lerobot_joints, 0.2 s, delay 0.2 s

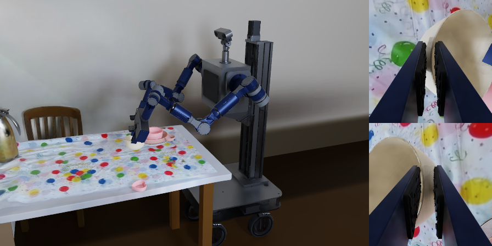R joints -46 117 75 -67 3 77 43, 633 91 101, 48 45 -75, -12 -82 -57, 11. L joints -141 -93 104 -76 -37 101 -22, 653 199 110, 21 -52 -82, -16 -85 50, 6. Torso joints 385. Base. Camera 979 1882 825, -31 -88 -34, -94 34 0
{"right_j1.pos": -46.4, "right_j2.pos": 116.7, "right_j3.pos": 74.9, "right_j4.pos": -67.2, "right_j5.pos": 3.0, "right_j6.pos": 76.5, "right_j7.pos": 43.1, "right_grip.pos": 12, "left_j1.pos": -140.7, "left_j2.pos": -92.8, "left_j3.pos": 103.5, "left_j4.pos": -75.7, "left_j5.pos": -37.2, "left_j6.pos": 100.9, "left_j7.pos": -21.9, "left_grip.pos": 8, "t1.pos": 385.0, "forward.pos": 0.0, "left.pos": 0.0, "turn_left.pos": 0.0}

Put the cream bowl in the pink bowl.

{"right_j1.pos": -51.5, "right_j2.pos": 110.8, "right_j3.pos": 73.9, "right_j4.pos": -91.5, "right_j5.pos": 10.0, "right_j6.pos": 95.6, "right_j7.pos": 40.1, "right_grip.pos": 0, "left_j1.pos": -135.3, "left_j2.pos": -100.0, "left_j3.pos": 108.7, "left_j4.pos": -97.0, "left_j5.pos": -31.3, "left_j6.pos": 111.6, "left_j7.pos": -39.8, "left_grip.pos": 0, "t1.pos": 385.0, "forward.pos": 0.0, "left.pos": 0.0, "turn_left.pos": 0.0}
